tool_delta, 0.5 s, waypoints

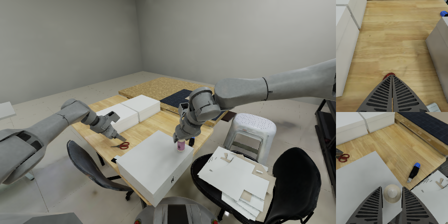R 54 462 523, -14 85 51, 96 0 26, 52. L -291 579 660, 36 86 37, 74 -1 -68, 0. Base. Camera 628, -1 50 87, 100 2 0

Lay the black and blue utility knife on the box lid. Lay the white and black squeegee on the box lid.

R509501483499499502511 L492511496498494512512 B500500500
